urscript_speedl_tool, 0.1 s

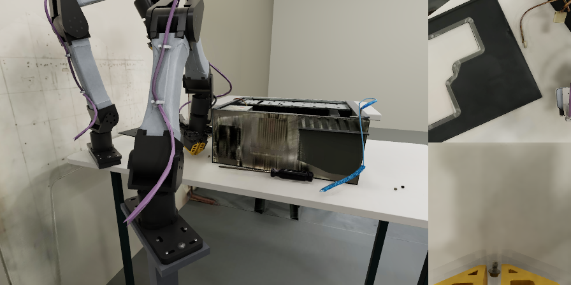R -69 276 780, -16 98 14, 82 6 57, 5. L -162 -36 947, 39 88 27, 55 1 -83, 93. Camera 289, 0 30 95, 100 0 0

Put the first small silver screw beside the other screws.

speedl(in_tool([0.002, -0.001, -0.019, -0.03, 0.01, 0.00]), a=5) # right
rq_move(255) # right
speedl(in_tool([0.000, 0.000, 0.000, 0.00, 0.00, 0.00]), a=5) # left
rq_move(0) # left
